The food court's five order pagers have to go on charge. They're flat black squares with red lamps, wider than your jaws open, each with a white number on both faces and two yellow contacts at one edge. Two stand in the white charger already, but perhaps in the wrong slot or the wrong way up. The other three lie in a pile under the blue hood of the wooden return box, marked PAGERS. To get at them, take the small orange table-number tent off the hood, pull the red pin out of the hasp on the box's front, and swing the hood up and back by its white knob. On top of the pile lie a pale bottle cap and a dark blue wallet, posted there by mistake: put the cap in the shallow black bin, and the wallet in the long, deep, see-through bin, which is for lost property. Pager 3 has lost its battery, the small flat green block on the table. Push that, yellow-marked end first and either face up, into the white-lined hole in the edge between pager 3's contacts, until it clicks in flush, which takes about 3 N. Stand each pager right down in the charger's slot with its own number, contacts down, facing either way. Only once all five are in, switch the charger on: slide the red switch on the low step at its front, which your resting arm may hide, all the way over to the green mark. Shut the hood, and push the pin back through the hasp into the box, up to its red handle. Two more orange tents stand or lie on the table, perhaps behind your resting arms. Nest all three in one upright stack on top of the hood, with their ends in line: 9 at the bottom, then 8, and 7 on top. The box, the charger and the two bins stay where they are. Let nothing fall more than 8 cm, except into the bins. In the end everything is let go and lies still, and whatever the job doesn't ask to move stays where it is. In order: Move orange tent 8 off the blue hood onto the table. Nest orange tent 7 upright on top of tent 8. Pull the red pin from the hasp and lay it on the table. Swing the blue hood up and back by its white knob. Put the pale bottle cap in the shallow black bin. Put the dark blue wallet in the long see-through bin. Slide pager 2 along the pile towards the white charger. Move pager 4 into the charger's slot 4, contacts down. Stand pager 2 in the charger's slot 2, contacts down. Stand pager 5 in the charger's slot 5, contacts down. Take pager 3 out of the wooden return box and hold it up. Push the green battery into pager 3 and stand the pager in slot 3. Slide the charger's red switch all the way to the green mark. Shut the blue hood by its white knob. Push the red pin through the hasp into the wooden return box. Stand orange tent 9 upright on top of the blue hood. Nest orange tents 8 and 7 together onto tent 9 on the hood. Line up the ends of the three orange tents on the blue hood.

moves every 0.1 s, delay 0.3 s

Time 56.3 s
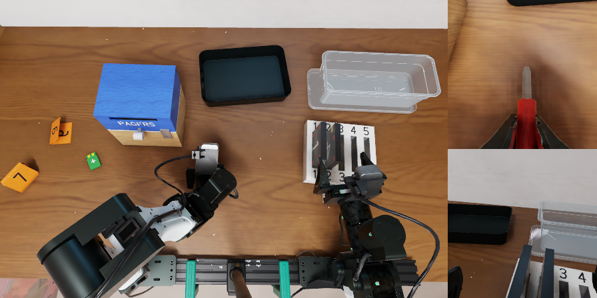C571 R566652298490509599599497510092 L490691310506557582600499493012

L491508496498499503490
L491508496498499503490
L491508496498499503490
L492507497499499503490
L493506496499499503490
L494505497
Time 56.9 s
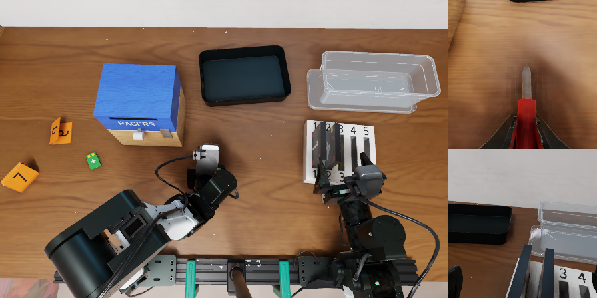C571 R566652298490509599599497510092 L490692310506557582600500493012

L496502498
L497501499
hold
hold
hold
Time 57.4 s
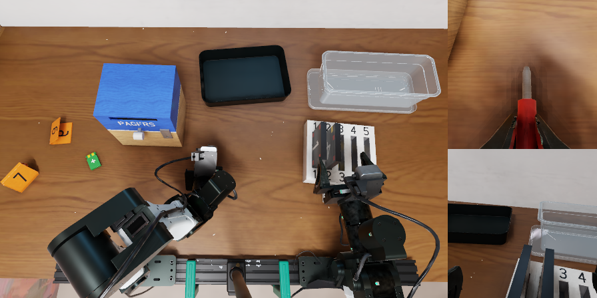C571 R566652298490509599599497510092 L488694310504558581600502494012

hold
L500500500500500500533
L500500500500500500533
L500500500500500500521
hold
hold
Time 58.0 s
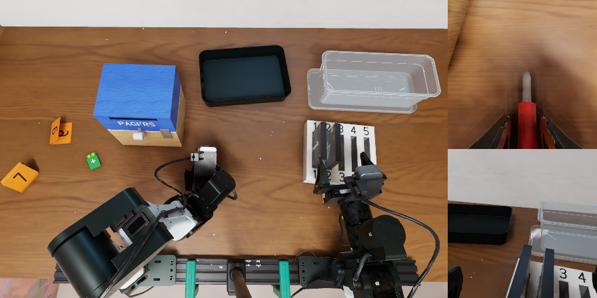C571 R566652298490509599599497510092 L488694310503558582600502494044

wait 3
L501490496
L501480493
L498459489501500498505
L496443488503500495505
L488448492504500492500
